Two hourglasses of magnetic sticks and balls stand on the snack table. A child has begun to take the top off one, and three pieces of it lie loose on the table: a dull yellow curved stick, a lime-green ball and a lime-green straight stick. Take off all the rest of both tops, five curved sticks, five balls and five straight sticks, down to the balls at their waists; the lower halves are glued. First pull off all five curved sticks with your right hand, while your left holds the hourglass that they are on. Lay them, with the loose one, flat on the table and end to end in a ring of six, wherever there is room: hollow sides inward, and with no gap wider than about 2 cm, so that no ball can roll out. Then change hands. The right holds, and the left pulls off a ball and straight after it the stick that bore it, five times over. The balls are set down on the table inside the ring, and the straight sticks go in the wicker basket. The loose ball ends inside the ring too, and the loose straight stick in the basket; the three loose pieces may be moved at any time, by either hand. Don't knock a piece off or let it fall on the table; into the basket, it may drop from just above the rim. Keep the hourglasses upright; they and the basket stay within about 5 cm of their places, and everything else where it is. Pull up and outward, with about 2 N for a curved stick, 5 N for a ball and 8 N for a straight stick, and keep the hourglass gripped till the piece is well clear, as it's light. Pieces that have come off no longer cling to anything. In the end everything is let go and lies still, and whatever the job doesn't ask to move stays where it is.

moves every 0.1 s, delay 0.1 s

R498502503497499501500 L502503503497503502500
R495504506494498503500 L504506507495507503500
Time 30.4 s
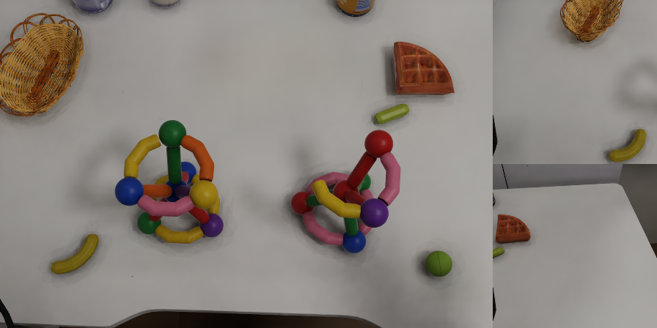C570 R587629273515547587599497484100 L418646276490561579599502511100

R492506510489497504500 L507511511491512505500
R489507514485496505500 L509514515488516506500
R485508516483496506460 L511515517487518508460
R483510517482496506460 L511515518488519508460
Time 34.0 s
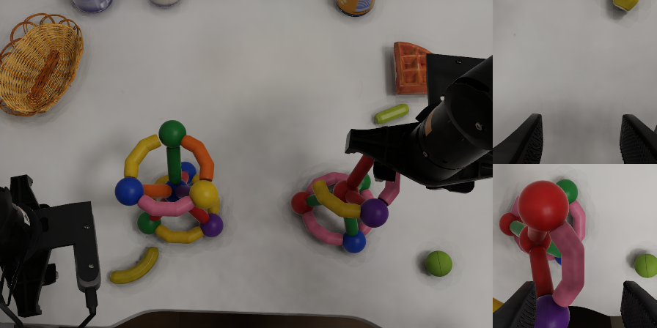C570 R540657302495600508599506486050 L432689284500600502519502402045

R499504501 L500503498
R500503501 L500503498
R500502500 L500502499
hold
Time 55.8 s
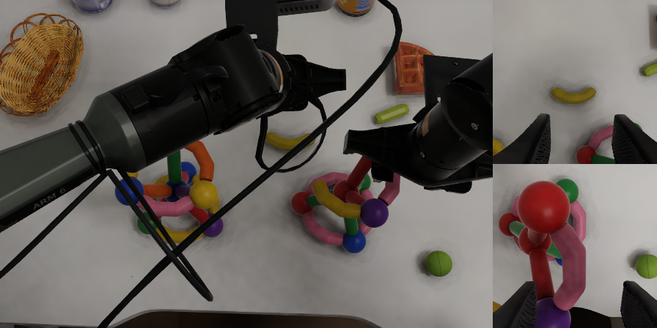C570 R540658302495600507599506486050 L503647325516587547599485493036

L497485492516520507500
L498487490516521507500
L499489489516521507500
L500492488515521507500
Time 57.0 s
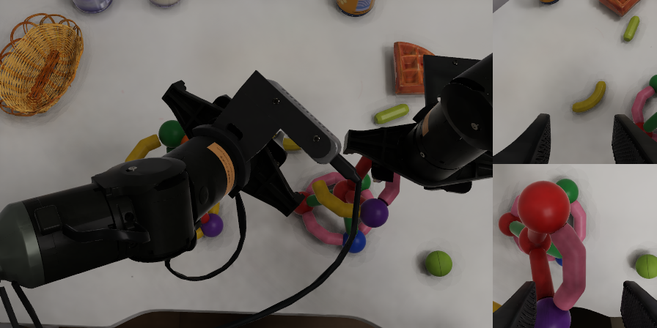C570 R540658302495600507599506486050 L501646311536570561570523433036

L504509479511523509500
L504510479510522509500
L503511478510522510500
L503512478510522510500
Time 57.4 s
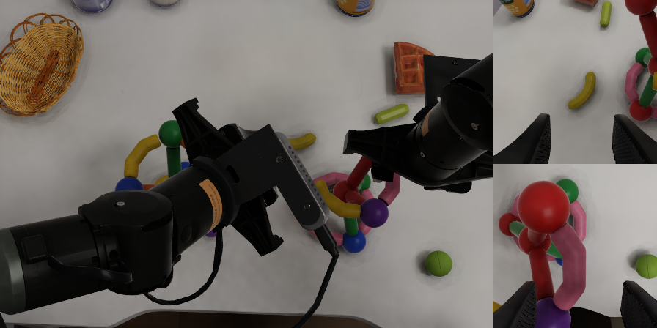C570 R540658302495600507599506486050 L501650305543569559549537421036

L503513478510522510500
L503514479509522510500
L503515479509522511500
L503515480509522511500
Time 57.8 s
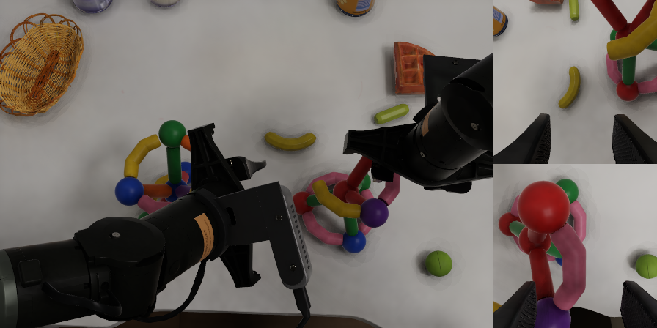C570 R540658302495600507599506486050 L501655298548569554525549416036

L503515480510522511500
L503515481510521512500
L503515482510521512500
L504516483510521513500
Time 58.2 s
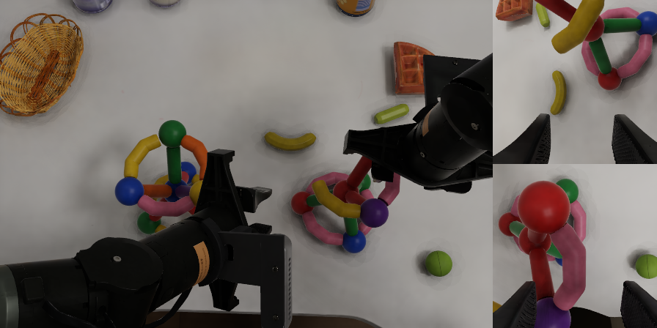C570 R540658302495600507599506486050 L501660292551570550499558419036

L504519484509521514500
L504520486510520514500
L504520487510520514500
L505519489511519514500
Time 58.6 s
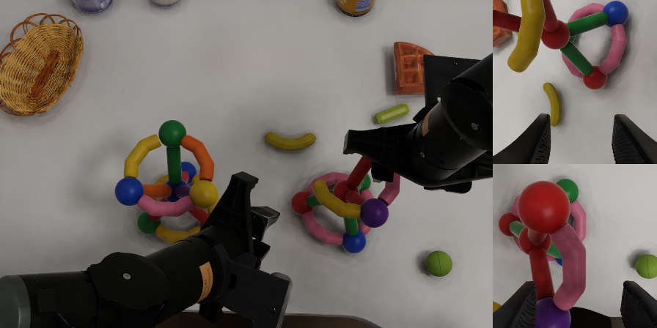C570 R540658302495600507599506486050 L502665288552572547474565428036

L507518490511519515500
L508517492512519515500
L509516495513518515500
L511513498513517514500
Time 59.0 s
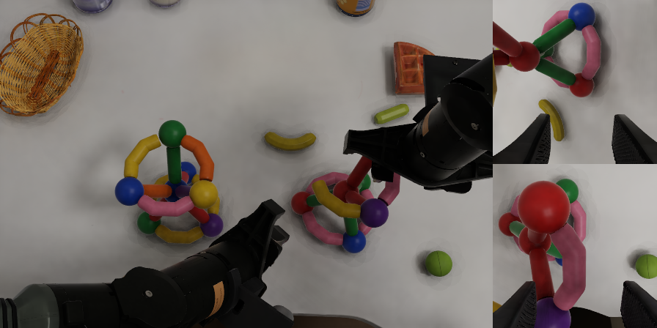C570 R540658302495600507599506486050 L504670284550575544450566444036

L512512500514516514500
L514511502515516514500
L515510504516515515500
L516509505517515515500
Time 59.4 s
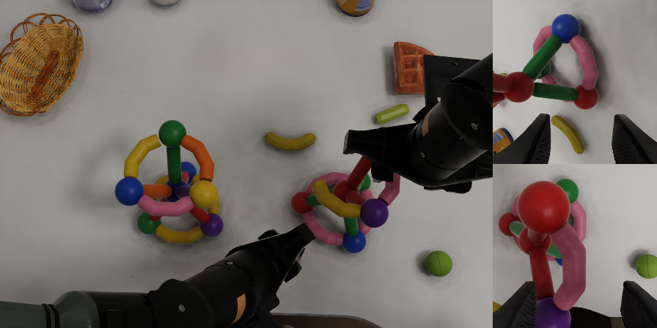C570 R540658302495600507599506486050 L508675284548575545432564464036

L517509506517514515500
L518509508517514515500
L520508508517513515500
L519508508517512514500
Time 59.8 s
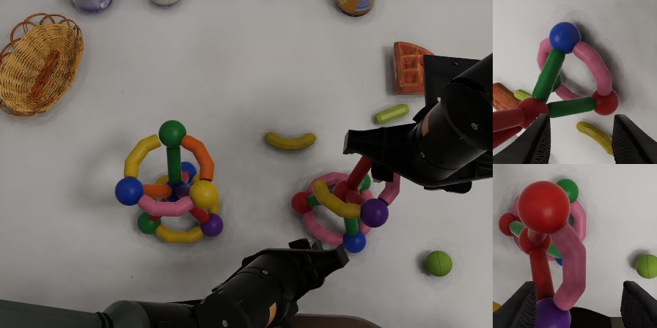C570 R540658302495600507599506486050 L514678285544574551419557487036

L517507508516510512500
L514506507514509510500
L509503506509505507500
L507502505508504506500
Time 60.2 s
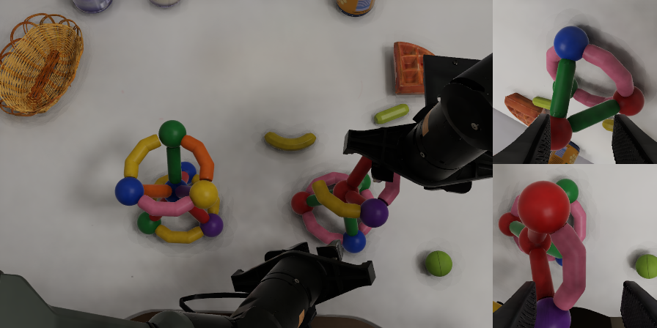C570 R540658302495600507599506486050 L520680287541571557412547504036

L507502505507504505500
L507503504507503506500
L508503504508504506500
L508502504508504506500
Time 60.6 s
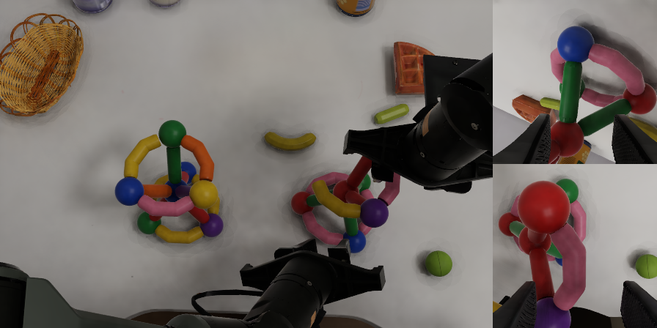C570 R540658302495600507599506486050 L522681288540570559410543511036

L506503504507503505500
L504501504506502504500
L502500503504501502500
L501499503503501501500
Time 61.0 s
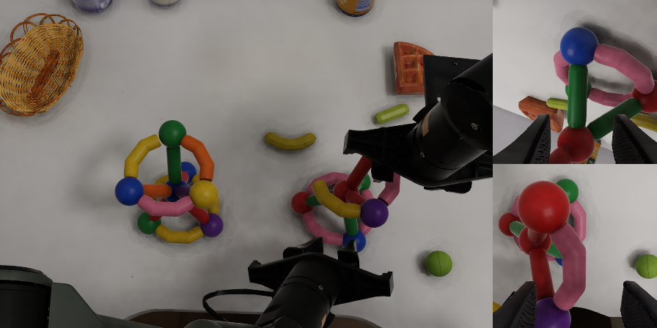C570 R540658302495600507599506486050 L524682288539569562409538515036

L500499502
hold
hold
hold
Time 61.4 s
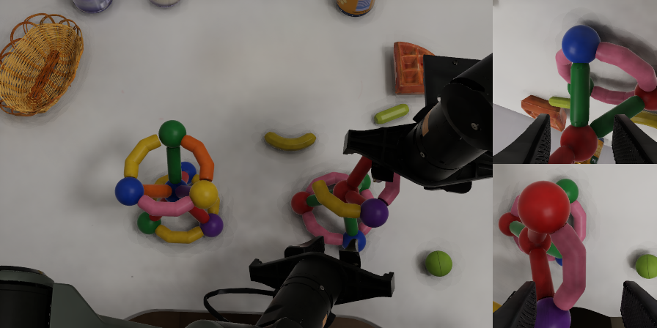C570 R540658302495600507599506486050 L524682288539568562409538517036

hold
hold
hold
hold
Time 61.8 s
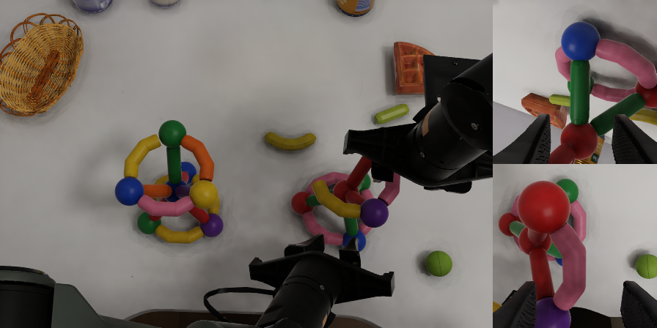C570 R540658302495600507599506486050 L524682289539567563409537517036

L503506505
L507511511
L510516518
L513517521
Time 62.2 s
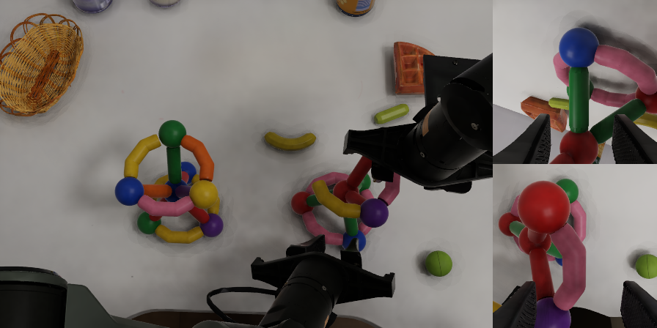C570 R540658302495600507599506486050 L525684290539567563408536518036

L513516520
L510510512
L508508510
L508508509
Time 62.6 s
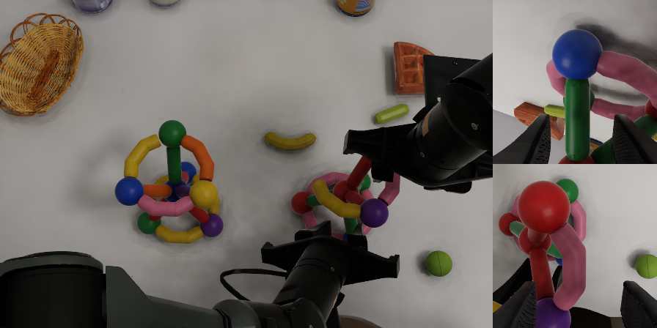C570 R540658302495600507599506486050 L528689296538567564408536517036

L508508509
L508507508
L506506508
L506504507
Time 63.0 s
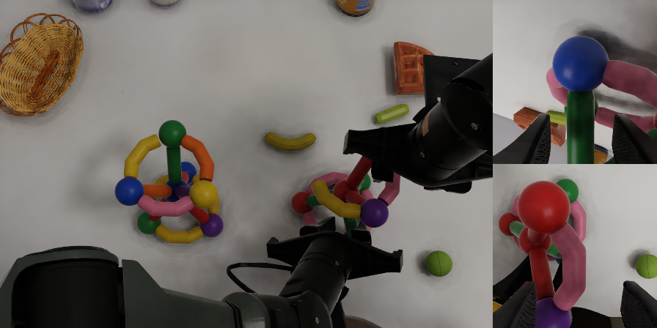C570 R540658302495600507599506486050 L530692298538567563408536518036

L505504506
L506505506
L505505506
L504503504
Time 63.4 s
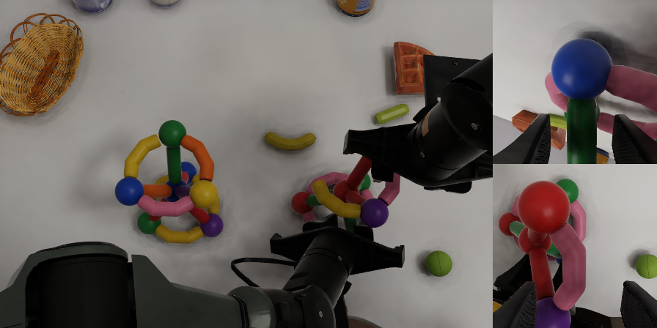C570 R540658302495600507599506486050 L531694299539567563408536518036

L503501503
L502499502
L502499501
L502500502
L502499501
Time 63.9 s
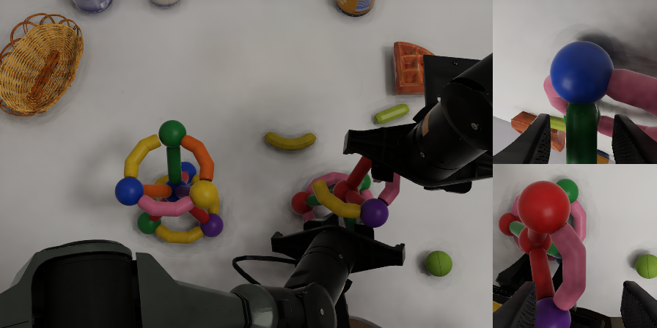C570 R540658302495600507599506486050 L531694300539567563408536518036

L502499501
hold
hold
hold
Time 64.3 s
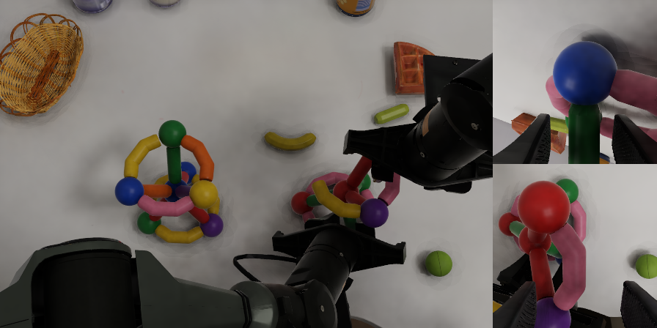C570 R540658302495600507599506486050 L532694300539568562409537518036

hold
L500499501500500500471
L500499501500500500471
L500499500500500500484
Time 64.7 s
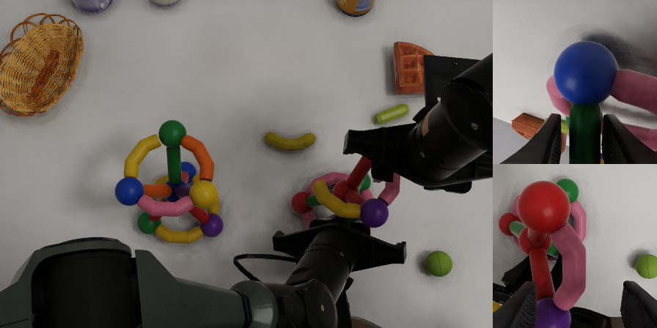C570 R540658302495600507599506486050 L532694300539568562409537518020

L500499500500500500491
L500499500500500500491
L500499500500500500491
R499506502
R498513503
R498519504
R497521504
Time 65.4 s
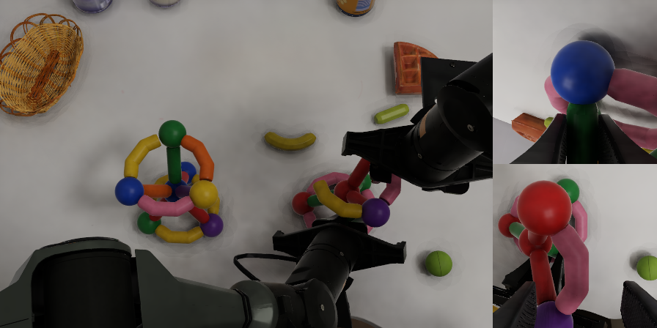C570 R540660302495600507599506486050 L532695300539568562409537518017

R498516504
R499511504
R499506503
R500504502
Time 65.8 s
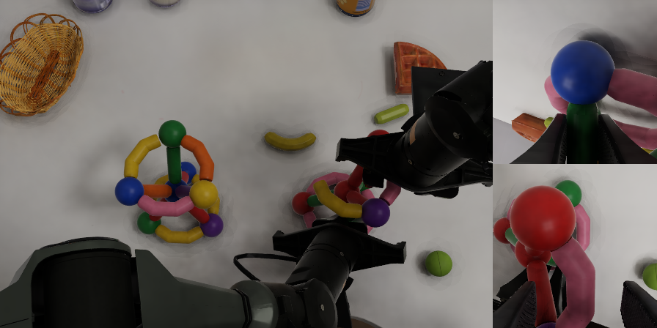C570 R539665303495600507599506486050 L532695300539568562409537518017

R500503502
R500503502
R500502502
R501502501
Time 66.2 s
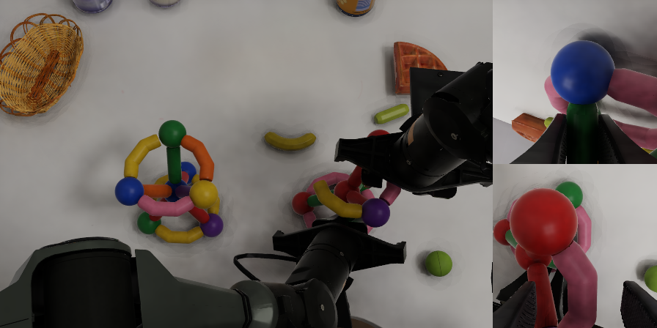C570 R539666303495600507599506486050 L532695300539568562409537518017

R501501501500500500460
R501501501501500500460
R500501501501500500472
R500501501500500500491
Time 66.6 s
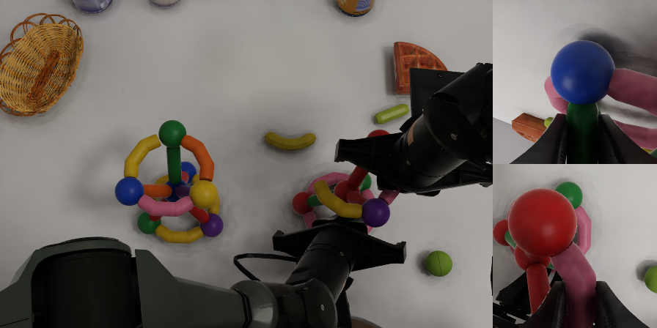C570 R539666303495600507599506486016 L532695300539568562409537518017

R501500501500500500492
R501500501500500500492
R500500500500500500492
R501498500
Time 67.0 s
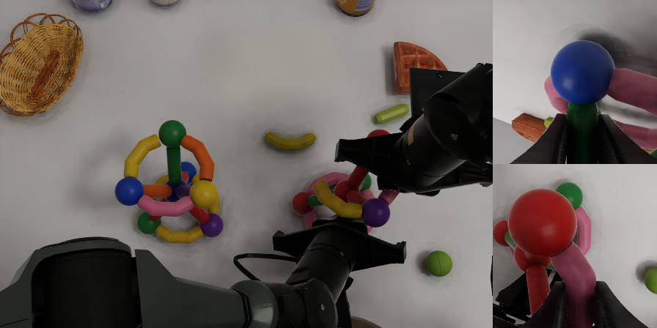C570 R539666303495600507599506487016 L532695300539568562409537518017

R502497500
R503495500
R504494500
R506490499
R507485499
R510474499
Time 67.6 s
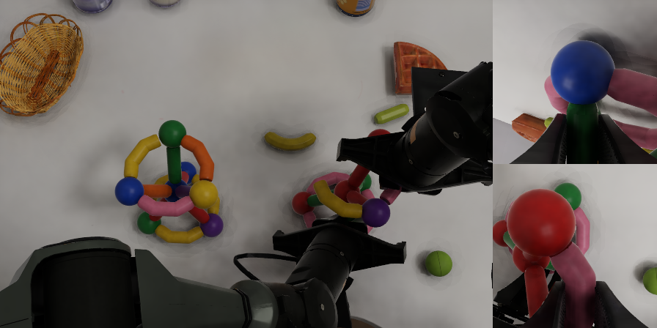C570 R540666303495600507599506487016 L532695300539568562409536518017

R512465499
R509472498
R505483497
R502492497
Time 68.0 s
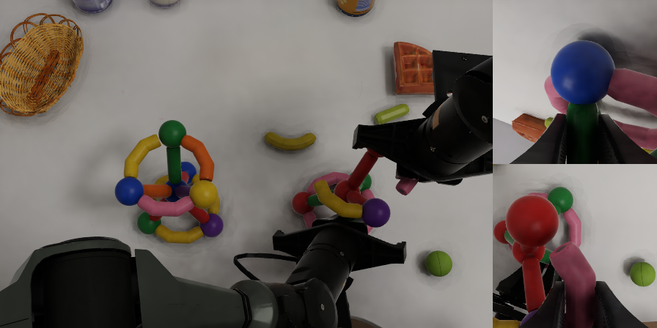C570 R543659304494600508599507486016 L532695300539568562409536518017

R501494497
R500494498
R500495498
R500496499
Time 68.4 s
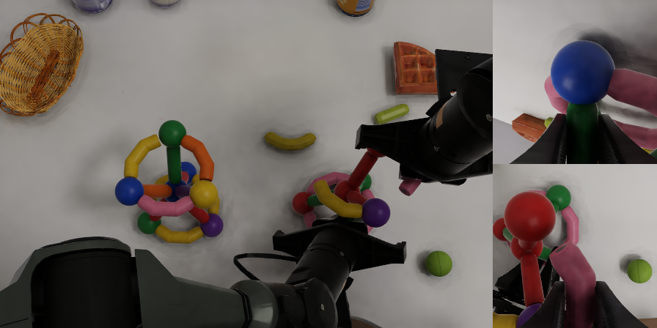C570 R543657303495600508599506486016 L532695300539568562409536518017

R500498499
hold
hold
hold
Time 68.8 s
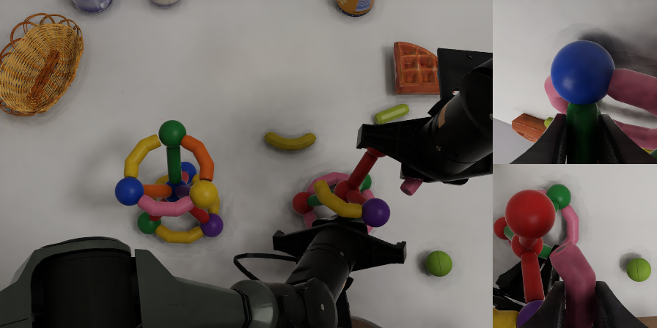C570 R543657303495600508599506487016 L532694300539568562409536518017

R497496506502502500490
R495491513503504501490
R491487522504507502490
R489486529504509502490
R487492534503510501490
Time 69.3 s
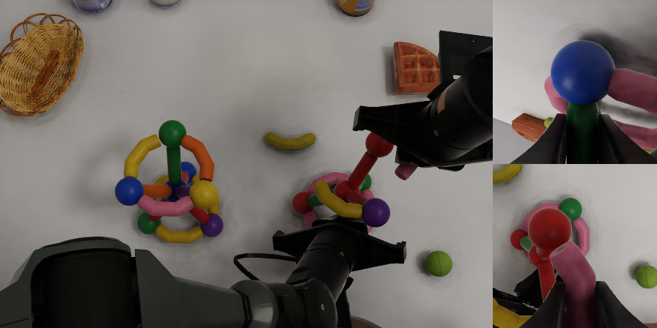C570 R541652308492599512598510483016 L532694300539568562409537518017

R487497537502511501490
R488506538502510500490
R488513538501510500490
R489521536501509500490
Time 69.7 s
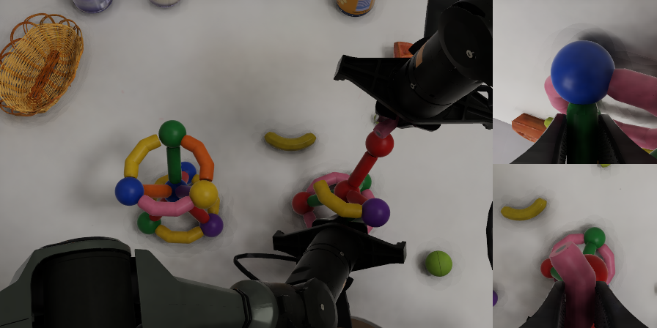C570 R536651318491598515595513473016 L532695300539568562409537518017

R488525536501508500490
R489530534501507500490
R489532532501507499490
R491536529500507499490
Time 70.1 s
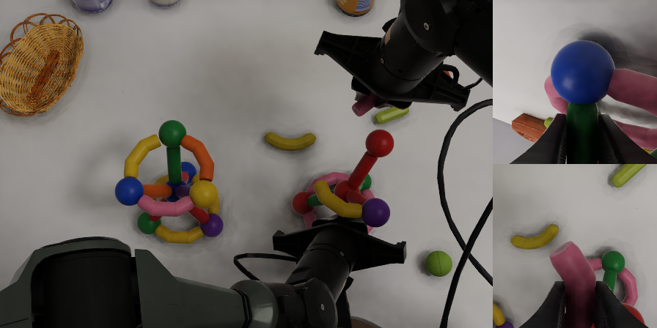C570 R532658328492599514593513465016 L532695300539568562409537518017

R492537526500506499490
R493539523500506499490
R494541520500505499490
R495542518500505498490
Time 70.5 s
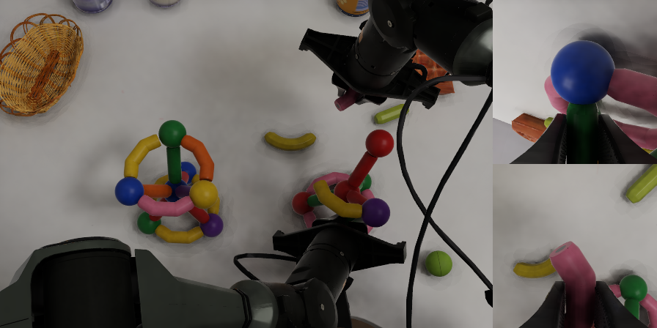C570 R529670334494599513591511459016 L532695300539568562409537518017

R496543516499505498490
R498543513499505498490
R499544510499505498490
R500531508500503498490
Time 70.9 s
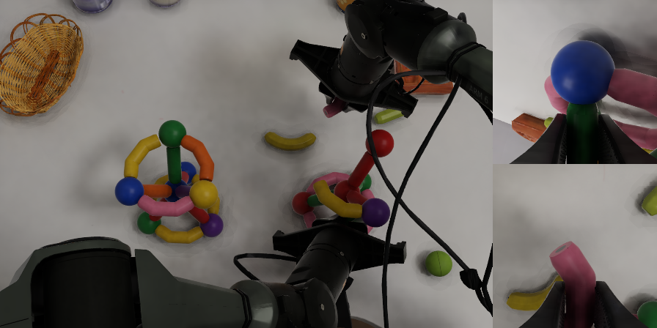C570 R528683338496599510589508454016 L532695300539568562409537518017

R501529506500502498490
R502528504500502499490
R502529503
R503523502
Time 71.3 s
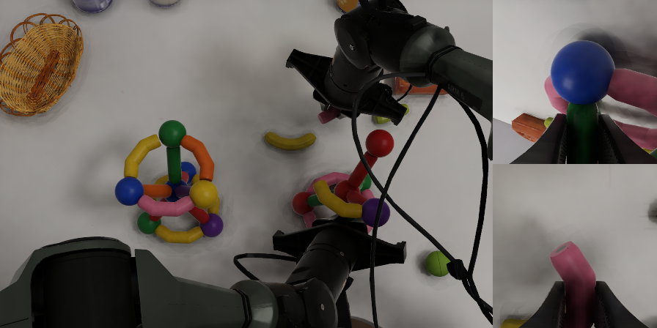C570 R527691339497600509588507452016 L532695300539568562409537518017

R503521501
R503519501
R503519501
R503518501500501498490
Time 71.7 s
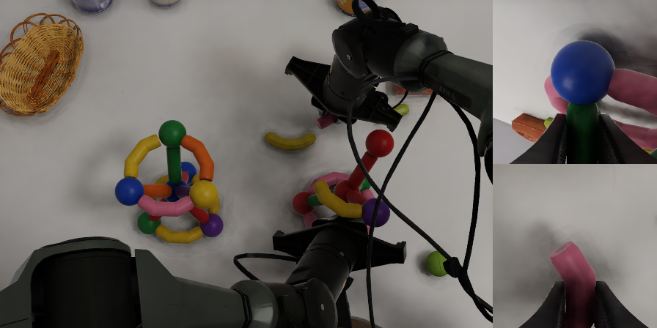C570 R527696339497599509587508452016 L532695300539568562409537518017

R503517500
R503516500
R502515501
R502515500
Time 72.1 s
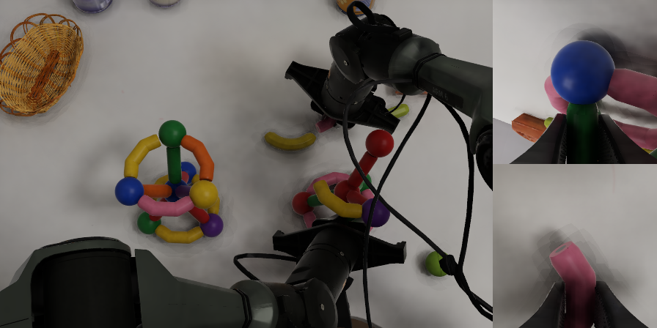C570 R527700339497600509587507451016 L532695300539568562409537518017

R503512499
R503510499
R503508499
R502507500
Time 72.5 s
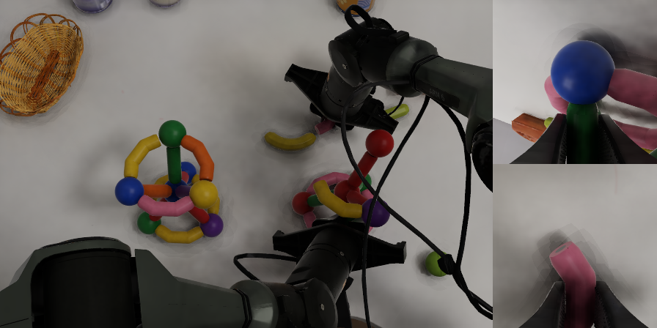C570 R527701339497600509587507451016 L532695300539568562409537518017

R503507500
R503507499
R502506499
R502504500
hold
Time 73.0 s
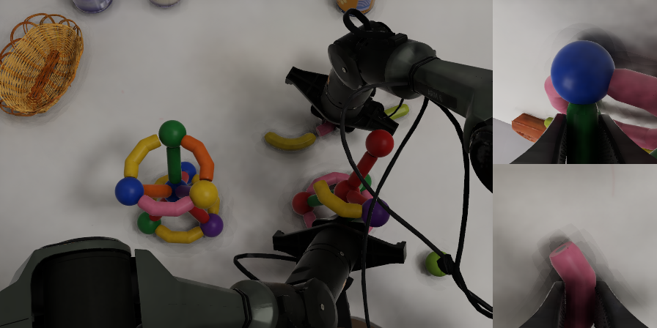C570 R528703339498600509587506451016 L532695300539568562409537518017

hold
hold
R500500500500500500515
R500500500500500500515
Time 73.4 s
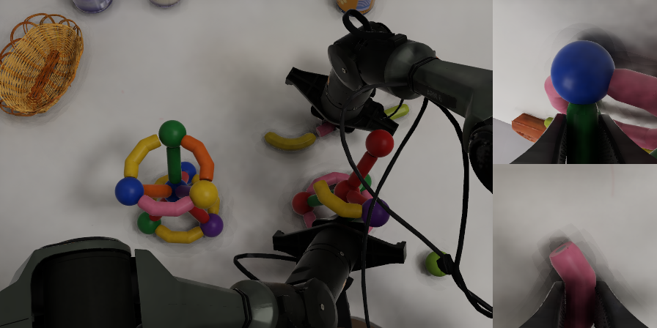C570 R528703339498600509587506451017 L532695300539568562409537518017

R500500500500500500511
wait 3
R500492500
R500484500
R498471500500498500500
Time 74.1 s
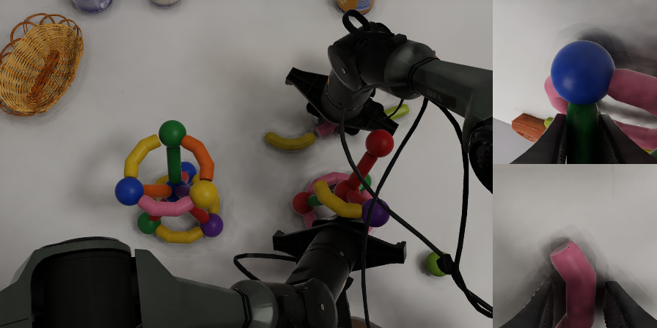C570 R528703339498600509587506451029 L532695300539568562409537518017

R496460501501496501500
R492453500502492502520
R489451499503489503520
R488452496502485503511
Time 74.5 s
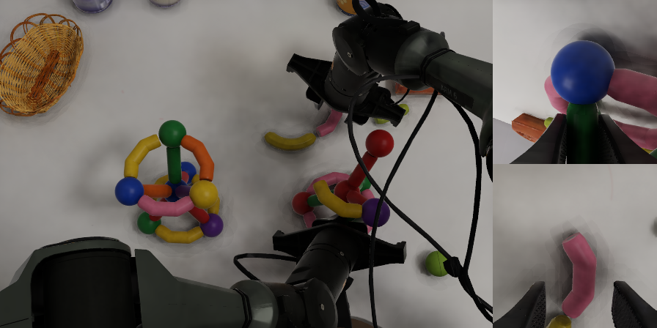C570 R528693340498599511589507455043 L532695300539568562409537518017

R486453493502483503500
R485453488502481503500
R485453485503480504500
R487454482503478504500
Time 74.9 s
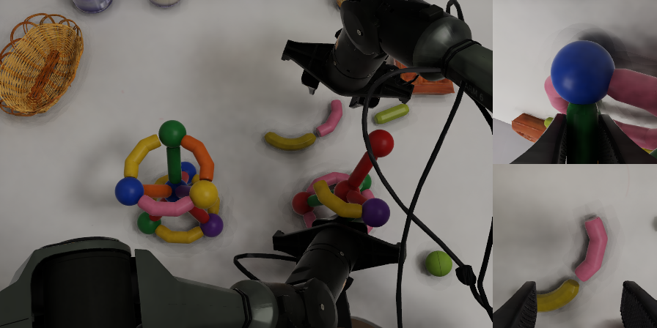C570 R525680340493599513595510471050 L532695300539568562409537518017

R489455480503477504500
R492457475502476504500
R494460471502476503500
R496464467501475503500
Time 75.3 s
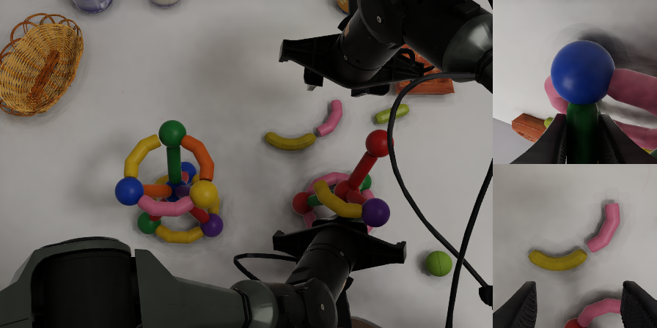C570 R523666335486598515599515495050 L532695300539568562409537518017

R498468464501475503500
R500472462501474503500
R500475460501474502500
R501479459501474502500
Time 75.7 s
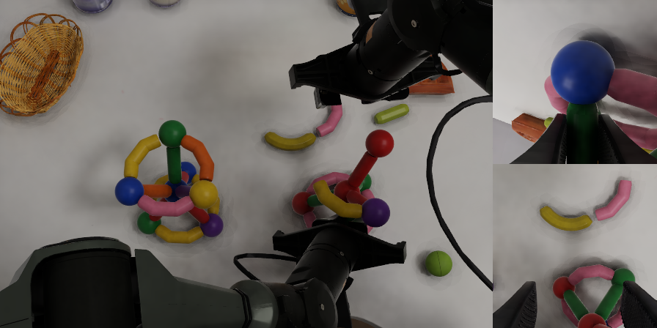C570 R524657325481597512596516521050 L532695300539568562409537518017

R501482459501474503500
R502486458501475503500
R501489458501475503500
R500493458501474503500
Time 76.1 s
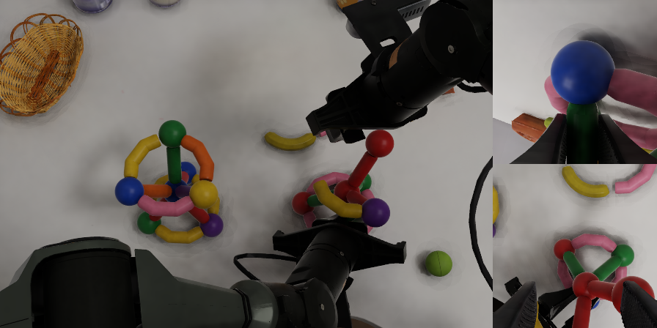C570 R526652314476597509587517545050 L532695300539568562409537518017

R500496459501474503500
R498503461501474503500
R496508462501475503500
R492515471501480503500
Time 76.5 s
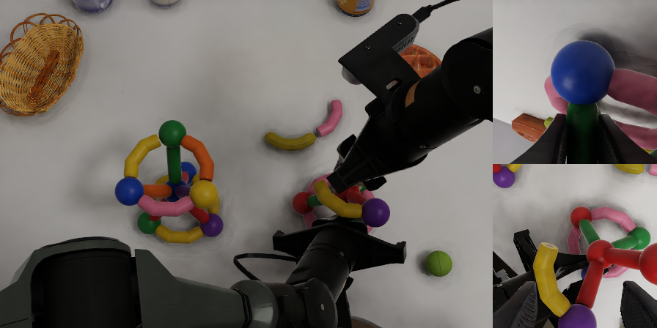C570 R527653302473596503572518567050 L532695300539568562409537518017

R488518482501487503500
R487516491501492503500
R487514495501496503500
R488513497500497502500
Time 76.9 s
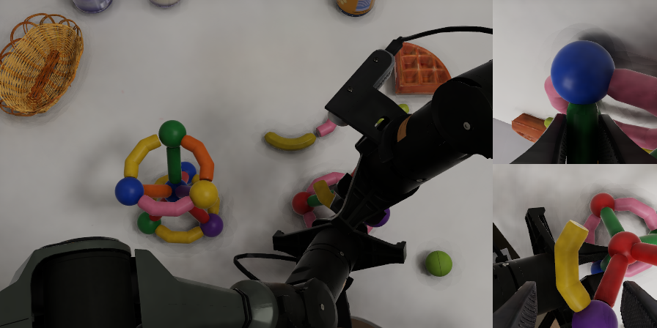C570 R525659297472596500562518576050 L532695300539568562409537518017

R489512497
R490510497
R491508497
R492507497
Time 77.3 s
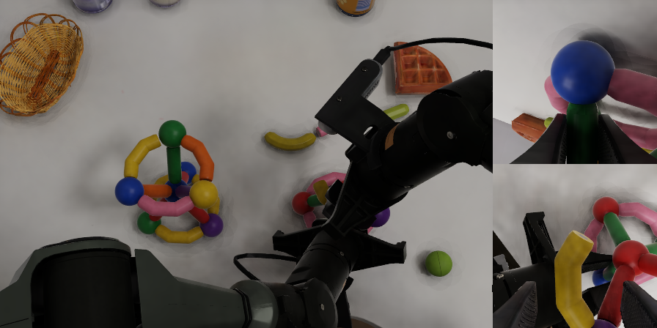C570 R524663297472596499561518577050 L532695300539568562409537518017

R492507497
R492507497
R492506497
R493503497
